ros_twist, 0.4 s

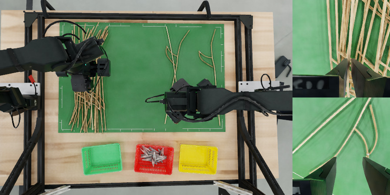R -2 -174 77, 0 -3 -100, 62 -78 2, 31. L 122 200 78, 1 -6 -100, 1 100 -6, 4. Camera 0 0 703, 2 -3 -100, -1 -100 3

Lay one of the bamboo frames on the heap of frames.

right_twist: {linear: {x: 0.087, y: 0.023, z: -0.059}, angular: {x: -0.01, y: -0.02, z: -0.86}}
right_gripper: {position: 0.032}
left_twist: {linear: {x: 0.000, y: 0.000, z: 0.000}, angular: {x: 0.00, y: 0.00, z: 0.00}}
left_gripper: {position: 0.000}
